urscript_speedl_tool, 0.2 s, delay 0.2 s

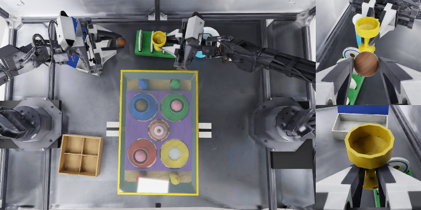R 3 680 261, -92 35 18, 19 0 98, 10. L -118 612 238, 93 28 23, 25 -3 -97, 28. Camera 865, -1 100 9, 100 1 0

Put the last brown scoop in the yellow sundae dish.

speedl(in_tool([0.000, 0.000, 0.000, 0.00, 0.00, 0.00]), a=5) # right
rq_move(255) # right
speedl(in_tool([0.000, 0.005, 0.008, 0.01, 0.04, 0.02]), a=5) # left
rq_move(177) # left
